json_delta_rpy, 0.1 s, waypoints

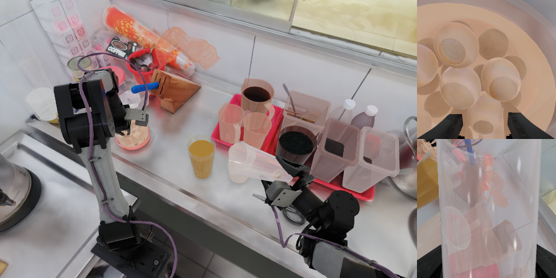R 310 -37 207, 43 90 -1, 50 -23 83, 68. L 308 494 54, 3 -6 -100, -82 -57 1, 29. Camera -60 -49 767, 54 29 -79, 48 -88 0

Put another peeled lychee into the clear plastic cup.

{"right": {"position": {"x": 0.3, "y": 0.1, "z": 0.7}, "rotation": {"roll": 0.3, "pitch": 0.3, "yaw": -0.1}, "grip": 0.74}, "left": {"position": {"x": 0.4, "y": 0.3, "z": 0.5}, "rotation": {"roll": -0.2, "pitch": -0.4, "yaw": 0.2}, "grip": 0.22}}
